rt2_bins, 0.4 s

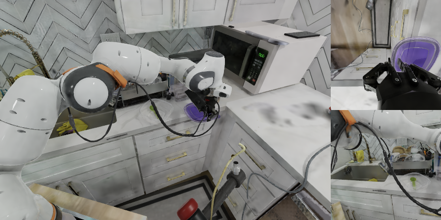R 601 -484 28, 6 -8 -99, 83 55 1, 31. Camera -42 -430 588, 74 20 -64, 26 -97 -1

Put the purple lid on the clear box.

0 128 128 128 128 128 128 164
